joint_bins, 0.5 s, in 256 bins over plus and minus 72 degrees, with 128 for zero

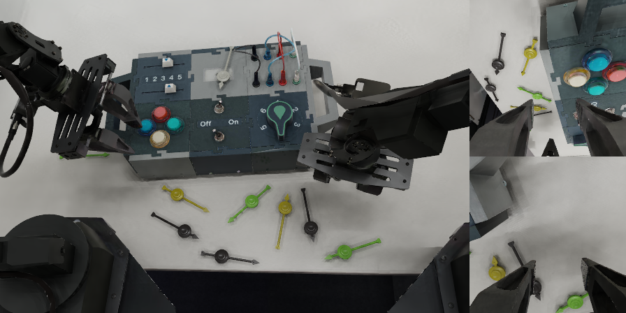R joints 54 4 55 -14 29 83, 157 -103 75, 12 -1 -99, -26 -97 -2, 39. L joints 4 -13 55 -30 56 -60, 201 220 147, -5 -41 -91, 99 -14 1, 39. Camera -105 6 706, 44 9 -90, 3 -100 -8

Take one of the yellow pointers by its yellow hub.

144 136 114 127 136 136 150 127 128 128 128 128 128 151
